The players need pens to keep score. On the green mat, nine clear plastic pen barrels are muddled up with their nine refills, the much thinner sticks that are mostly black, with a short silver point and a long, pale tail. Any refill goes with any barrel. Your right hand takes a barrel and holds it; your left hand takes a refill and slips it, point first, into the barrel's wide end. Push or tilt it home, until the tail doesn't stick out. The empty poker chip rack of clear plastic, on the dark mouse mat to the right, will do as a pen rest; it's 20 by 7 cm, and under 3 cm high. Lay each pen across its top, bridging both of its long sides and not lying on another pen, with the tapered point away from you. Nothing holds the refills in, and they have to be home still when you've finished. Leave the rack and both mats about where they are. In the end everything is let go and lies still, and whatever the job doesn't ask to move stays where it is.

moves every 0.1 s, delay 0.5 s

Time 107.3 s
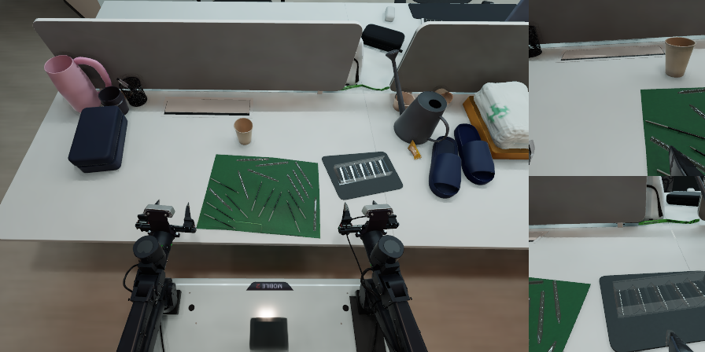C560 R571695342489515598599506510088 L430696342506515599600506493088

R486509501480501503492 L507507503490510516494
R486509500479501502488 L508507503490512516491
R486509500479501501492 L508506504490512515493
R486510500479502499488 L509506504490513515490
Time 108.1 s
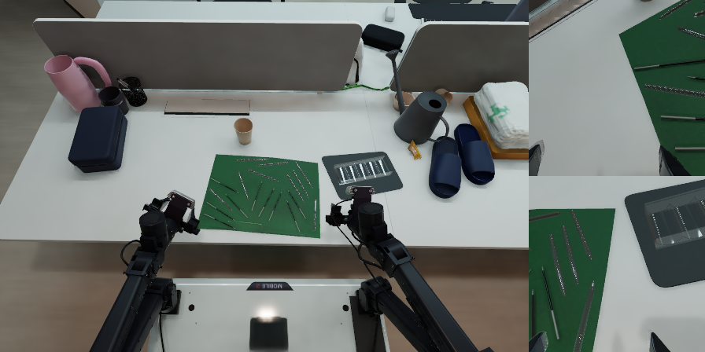C560 R558703342480564574597522507063 L436703345513550586584540464074

R488510498480503494492 L509507503490516512493
R490508498484503494489 L510507502490516512490
R492507497487503494492 L509508502490516511493
R495505497490502495492 L508508502490517510491
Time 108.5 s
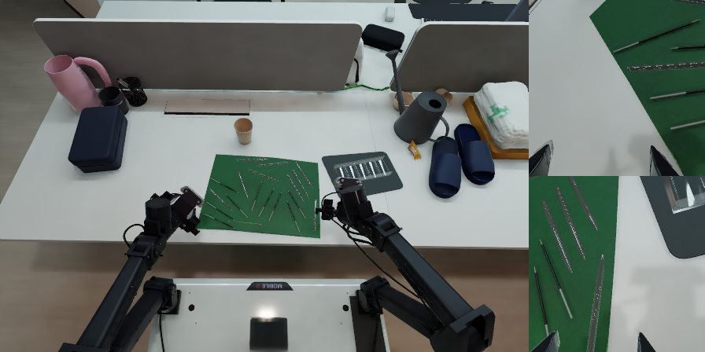C560 R552706343483581555598521500048 L438706346515564575569548445062

R497503498492502495495 L509508502490518510494
R498503498493502495500 L509508501490518509491
R497503498493501495500 L509508501489518508493
R498503498493501495500 L509508501489519507490
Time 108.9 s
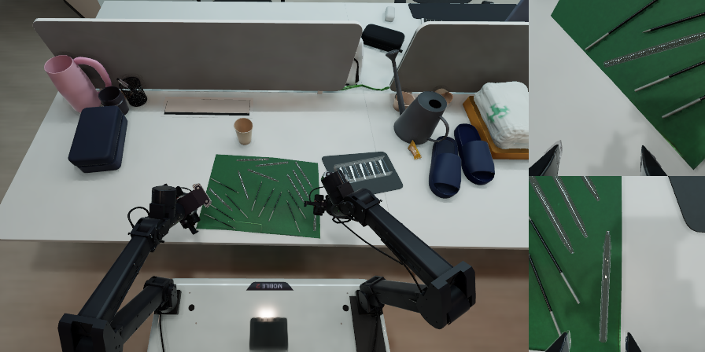C560 R547709343488592537599515495036 L440708348517575564552548430052

R498502498494501494500 L510508500489519507493
R498503498494502494500 L510508500489519507491
R498503498494502494500 L509508499489519506494
R500502498496501496500 L509508499489519505491
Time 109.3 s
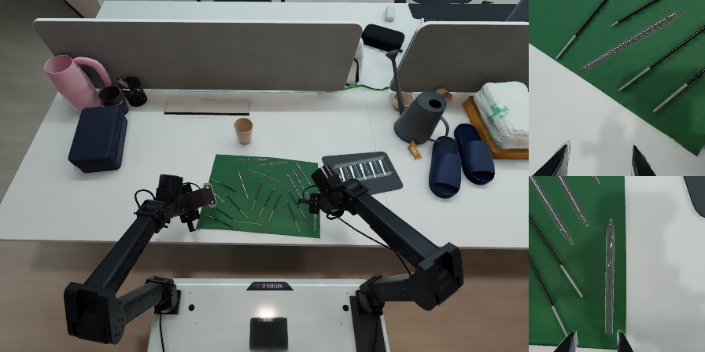C560 R544711343494596526599509492027 L443712350518586548527542413039

R502500498498501497500 L509508499489520504493
R504499498 L509508499489520503500
R503499498 L509508498489519502500
R503499498 L508506497490516501500
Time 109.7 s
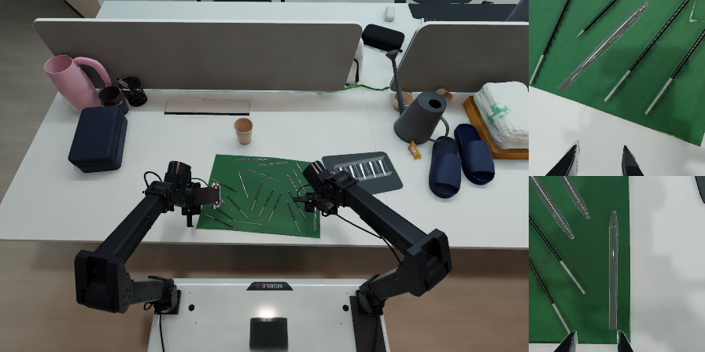C560 R541712343499598519599503490027 L446715351519593531503531405028

R503499498 L507505496491514501500
R503499499 L506504496492513501500
L507504496492513500500
L506504497492512499500
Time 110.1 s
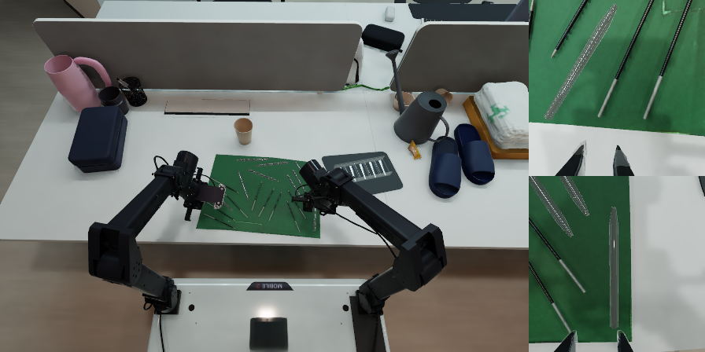C560 R541713343500599516599501489027 L448718353518597515479519404020

L506504496491512499500
L506504496491512499500
L506503495491511499500
L505501495494507499500
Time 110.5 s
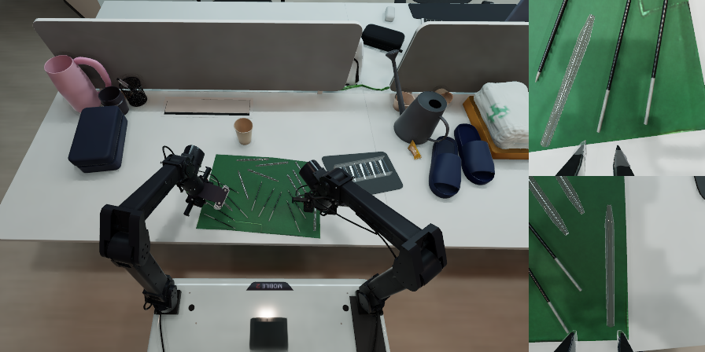C560 R541712342502599516599500489027 L450721354517598503462509408020

L503499494496503499500
L502498494498501499500
L502499495
L502499495
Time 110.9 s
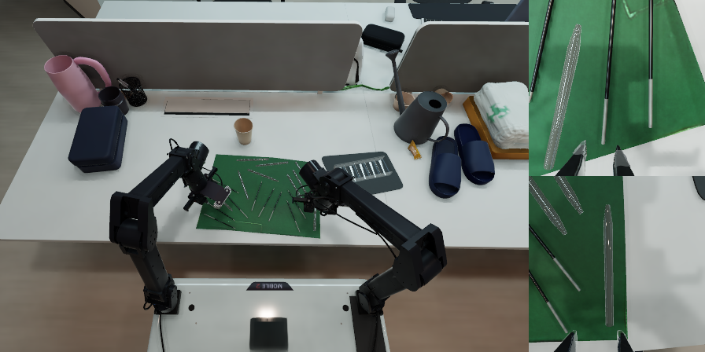C560 R542712342502599516599500489027 L452723355516598492449501414020

L501498495
L501499496
L501499497
L501499498
